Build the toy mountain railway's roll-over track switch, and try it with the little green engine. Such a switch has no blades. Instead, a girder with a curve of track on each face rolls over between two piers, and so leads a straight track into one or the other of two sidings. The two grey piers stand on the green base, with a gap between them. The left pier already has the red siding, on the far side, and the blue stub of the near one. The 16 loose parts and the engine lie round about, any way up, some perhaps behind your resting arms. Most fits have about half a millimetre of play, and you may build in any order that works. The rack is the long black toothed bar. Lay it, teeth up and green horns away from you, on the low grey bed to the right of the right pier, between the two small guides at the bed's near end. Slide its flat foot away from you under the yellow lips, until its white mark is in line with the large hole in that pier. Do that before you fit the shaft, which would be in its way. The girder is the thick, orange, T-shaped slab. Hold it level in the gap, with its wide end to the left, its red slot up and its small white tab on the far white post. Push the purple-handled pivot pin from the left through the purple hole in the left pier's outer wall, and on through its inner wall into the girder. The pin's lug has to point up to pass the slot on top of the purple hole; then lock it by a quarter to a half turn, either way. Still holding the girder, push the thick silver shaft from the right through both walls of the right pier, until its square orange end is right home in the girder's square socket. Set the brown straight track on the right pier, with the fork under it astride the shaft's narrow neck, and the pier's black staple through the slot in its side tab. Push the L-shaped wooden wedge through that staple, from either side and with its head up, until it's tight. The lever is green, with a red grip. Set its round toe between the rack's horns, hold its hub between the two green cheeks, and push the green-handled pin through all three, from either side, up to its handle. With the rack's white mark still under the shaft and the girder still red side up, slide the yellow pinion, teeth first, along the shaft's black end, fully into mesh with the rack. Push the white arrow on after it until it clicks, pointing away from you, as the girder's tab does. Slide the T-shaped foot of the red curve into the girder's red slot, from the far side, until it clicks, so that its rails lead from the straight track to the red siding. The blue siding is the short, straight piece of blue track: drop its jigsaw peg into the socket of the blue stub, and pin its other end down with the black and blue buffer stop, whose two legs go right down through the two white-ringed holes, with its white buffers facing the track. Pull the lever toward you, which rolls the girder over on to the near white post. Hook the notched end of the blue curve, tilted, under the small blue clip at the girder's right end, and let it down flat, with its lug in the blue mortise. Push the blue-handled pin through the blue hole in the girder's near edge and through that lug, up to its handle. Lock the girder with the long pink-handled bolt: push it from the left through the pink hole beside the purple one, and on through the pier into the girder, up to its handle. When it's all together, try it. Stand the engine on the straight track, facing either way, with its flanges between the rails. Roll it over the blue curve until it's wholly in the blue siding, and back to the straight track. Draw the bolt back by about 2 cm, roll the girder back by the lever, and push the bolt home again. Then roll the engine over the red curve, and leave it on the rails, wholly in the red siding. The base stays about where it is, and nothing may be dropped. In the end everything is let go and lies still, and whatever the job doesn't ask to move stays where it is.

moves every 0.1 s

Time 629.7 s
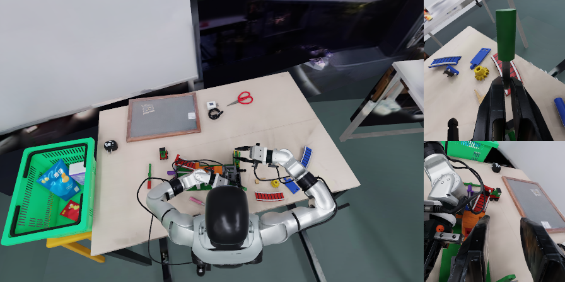C559 R516710358407527526516464592029e585704309 L522745339596524485476543413006e443724320

L458455540499469486495e466486469
L455456538503470492495e469479470
L454457539506470497495
L467460539506475504495
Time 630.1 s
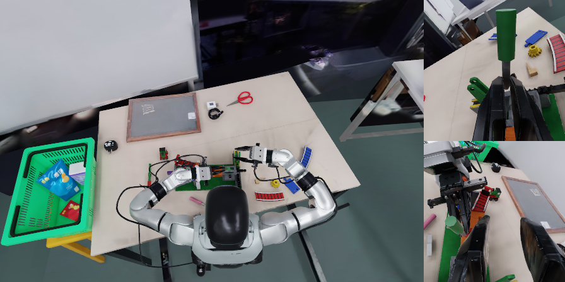C559 R516710358407527526515463592029e585704309 L505733354595520525513549414006e432717311

L482466537504481508495
L500475529501489508495
L507485522498494507495
L508493511497498504495
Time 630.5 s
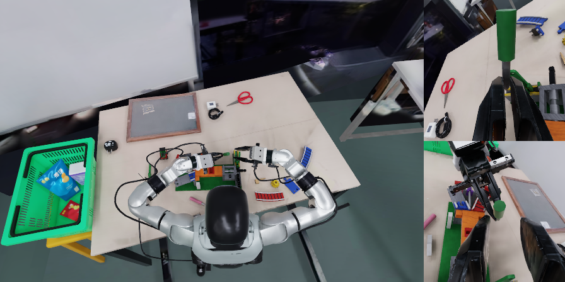C559 R516710358407527526515463592029e585704309 L504725363589527538519553418006e432711313

L502498504497499502495
hold
L500498498
L501497498
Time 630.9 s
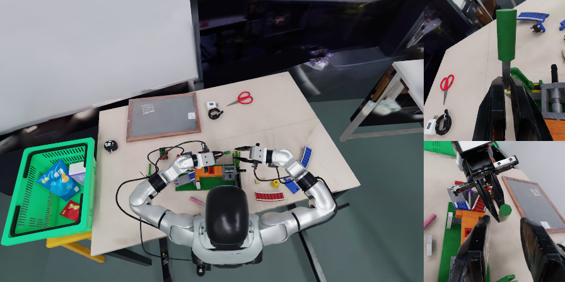C559 R516710358407527526515463592029e585704309 L505725365587530539519552417006e433710314

L501497498
L500497499
L501497499
L501497499
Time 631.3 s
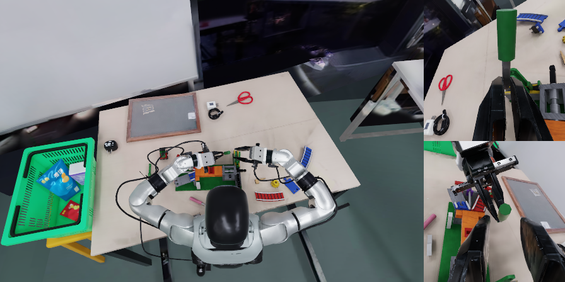C559 R516710358407527526515463592029e585704309 L505725365588530538519551416006e433710314

L500498500
hold
hold
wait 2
R493503502499500500500
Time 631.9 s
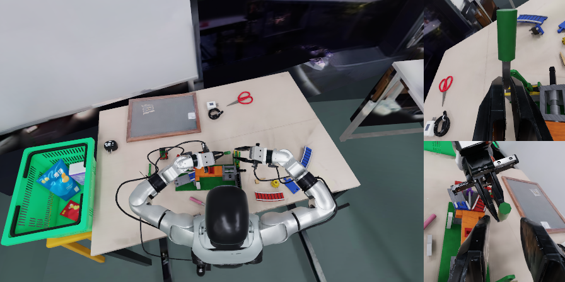C559 R516710358407526526515463592029e585704310 L505725364588529538519551416006e433710314

R487505504498499499500
R486507505
R490507505
R494506506
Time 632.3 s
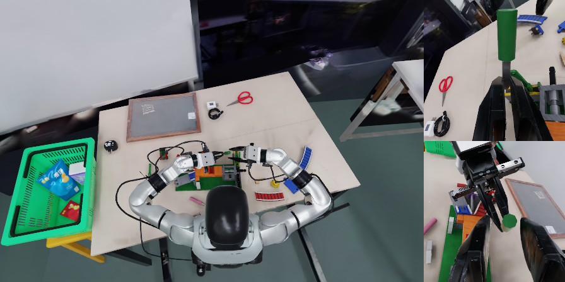C559 R511712359407527524513465593029e583706313 L505725364588529538519551416006e433710314

R494505506
R495504505499500500500
R495503505
R496503505
